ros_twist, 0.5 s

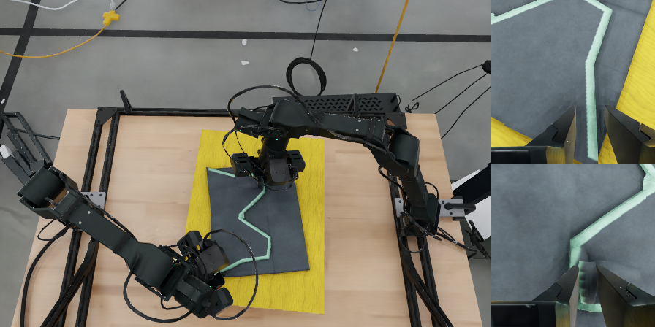R 86 -30 135, -31 19 -93, -21 94 27, 12. L -143 65 130, 26 -54 -80, -87 -49 5, 20. Camera -286 8 1040, 42 1 -91, 2 -100 0

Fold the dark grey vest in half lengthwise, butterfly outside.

right_twist: {linear: {x: 0.000, y: 0.000, z: 0.000}, angular: {x: 0.00, y: 0.00, z: 0.00}}
right_gripper: {position: 0.000}
left_twist: {linear: {x: -0.006, y: 0.016, z: 0.033}, angular: {x: 0.00, y: 0.00, z: 0.00}}
left_gripper: {position: 0.020}
